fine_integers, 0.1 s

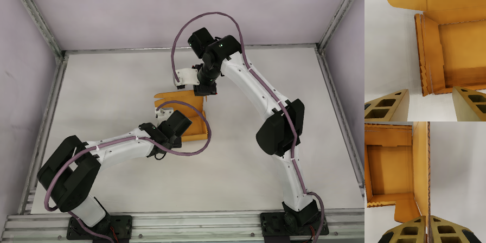R 401 -16 175, 15 27 -95, 98 9 18, 1. L 292 93 64, 55 1 -84, 2 -100 0, 39. Camera -141 21 943, 49 2 -87, -1 -100 -3
40147,-1646,17510,-20233,-22601,-4691,97,29228,9255,6403,-30063,-328,-8964,3925

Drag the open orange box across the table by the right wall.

40145,-1639,17518,-20226,-22606,-4703,0,31150,9058,6806,-29300,-1351,-10383,4016
